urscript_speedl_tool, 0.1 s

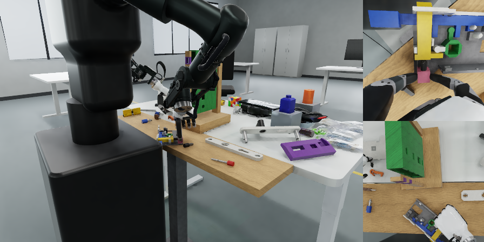R -10 323 813, -1 99 11, -6 -11 99, 17, tips -3 117 203, -4 155 208, -13 120 143, -34 125 145, -52 130 146. L -66 319 1169, 3 97 -26, 100 0 9, 34, tips 11 108 207, 12 162 212, 20 120 144, 41 126 145, 59 131 145. Camera 348, 0 30 95, 100 1 0

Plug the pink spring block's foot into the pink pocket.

speedl(in_tool([0.001, -0.001, 0.003, 0.00, 0.00, 0.00]), a=5) # right
rq_move(255) # right
set_thumb([0.000, 0.000, 0.000]) # right
set_index([0.000, 0.000, 0.000]) # right
set_middle([0.000, 0.000, 0.000]) # right
set_ring([0.000, 0.000, 0.000]) # right
set_little([0.000, 0.000, 0.000]) # right
speedl(in_tool([0.000, 0.000, 0.000, 0.00, 0.00, 0.00]), a=5) # left
rq_move(163) # left
set_thumb([0.000, 0.000, 0.000]) # left
set_index([0.000, 0.000, 0.000]) # left
set_middle([0.000, 0.000, 0.000]) # left
set_ring([0.000, 0.000, 0.000]) # left
set_little([0.000, 0.000, 0.000]) # left
